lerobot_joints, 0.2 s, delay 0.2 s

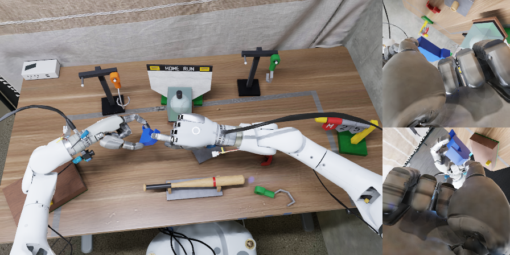R joints -13 -49 -60 -103 -55 28 -22, 491 104 271, 42 66 -63, -19 -61 -77, 37, tips -51 -137 240, -48 -182 240, -21 -138 141, 0 -139 138, 20 -145 131. L joints 25 44 34 -54 -29 -51 -54, 532 164 218, -29 -82 -49, 93 -35 4, 48, tips -55 133 237, -55 193 237, -21 140 139, 0 142 135, 20 148 127. Camera 115 69 1030, 47 -6 -88, -13 -99 0
{"right_j1.pos": -12.8, "right_j2.pos": -49.4, "right_j3.pos": -59.6, "right_j4.pos": -102.8, "right_j5.pos": -55.0, "right_j6.pos": 27.6, "right_j7.pos": -21.8, "right_grip.pos": 38, "right_thumb_x.pos": -51.0, "right_thumb_y.pos": -136.9, "right_thumb_z.pos": 240.0, "right_index_x.pos": -47.7, "right_index_y.pos": -182.2, "right_index_z.pos": 240.0, "right_middle_x.pos": -20.6, "right_middle_y.pos": -137.7, "right_middle_z.pos": 140.9, "right_ring_x.pos": 0.3, "right_ring_y.pos": -139.1, "right_ring_z.pos": 137.9, "right_little_x.pos": 20.0, "right_little_y.pos": -145.0, "right_little_z.pos": 130.7, "left_j1.pos": 25.5, "left_j2.pos": 44.1, "left_j3.pos": 34.1, "left_j4.pos": -54.1, "left_j5.pos": -29.4, "left_j6.pos": -51.2, "left_j7.pos": -54.5, "left_grip.pos": 51, "left_thumb_x.pos": -55.5, "left_thumb_y.pos": 132.9, "left_thumb_z.pos": 236.7, "left_index_x.pos": -55.3, "left_index_y.pos": 192.7, "left_index_z.pos": 237.0, "left_middle_x.pos": -20.6, "left_middle_y.pos": 139.9, "left_middle_z.pos": 139.4, "left_ring_x.pos": 0.2, "left_ring_y.pos": 141.7, "left_ring_z.pos": 135.5, "left_little_x.pos": 19.5, "left_little_y.pos": 147.8, "left_little_z.pos": 127.1}

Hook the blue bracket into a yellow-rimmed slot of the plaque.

{"right_j1.pos": -12.6, "right_j2.pos": -43.3, "right_j3.pos": -62.0, "right_j4.pos": -95.6, "right_j5.pos": -59.0, "right_j6.pos": 26.9, "right_j7.pos": -25.2, "right_grip.pos": 42, "right_thumb_x.pos": -50.8, "right_thumb_y.pos": -137.3, "right_thumb_z.pos": 240.0, "right_index_x.pos": -47.6, "right_index_y.pos": -181.8, "right_index_z.pos": 240.0, "right_middle_x.pos": -20.6, "right_middle_y.pos": -137.7, "right_middle_z.pos": 140.9, "right_ring_x.pos": 0.3, "right_ring_y.pos": -139.1, "right_ring_z.pos": 137.9, "right_little_x.pos": 20.0, "right_little_y.pos": -145.0, "right_little_z.pos": 130.7, "left_j1.pos": 25.5, "left_j2.pos": 44.1, "left_j3.pos": 34.1, "left_j4.pos": -54.1, "left_j5.pos": -29.4, "left_j6.pos": -51.2, "left_j7.pos": -54.5, "left_grip.pos": 0, "left_thumb_x.pos": -55.5, "left_thumb_y.pos": 132.7, "left_thumb_z.pos": 236.7, "left_index_x.pos": -55.0, "left_index_y.pos": 192.0, "left_index_z.pos": 237.0, "left_middle_x.pos": -20.6, "left_middle_y.pos": 140.0, "left_middle_z.pos": 139.4, "left_ring_x.pos": 0.2, "left_ring_y.pos": 141.7, "left_ring_z.pos": 135.5, "left_little_x.pos": 19.5, "left_little_y.pos": 147.8, "left_little_z.pos": 127.1}
